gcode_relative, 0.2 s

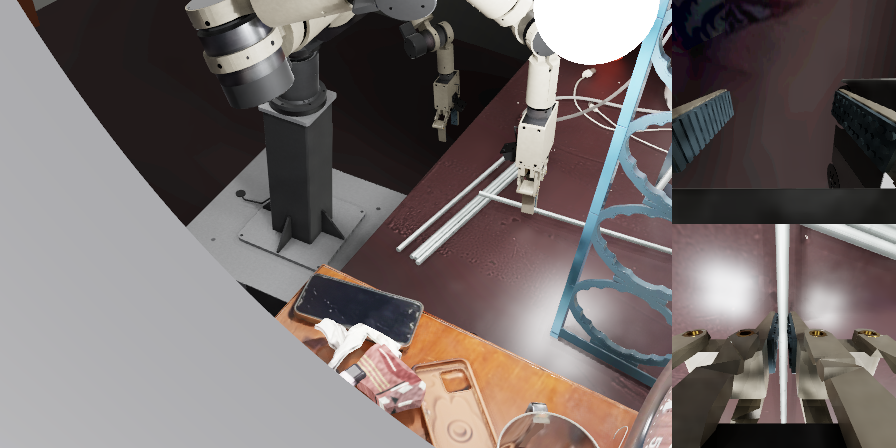R 627 -237 41, 10 1 -100, -5 100 0, 7. L 241 438 -404, 14 2 -99, -1 -100 -2, 76. Base. Camera 804 -1228 916, -35 63 -70, 87 49 0

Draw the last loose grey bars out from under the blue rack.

T1 G91 G1 X-6.4 Y-9.5 Z-0.2 A0.0 B0.0 C0.0 S0.0
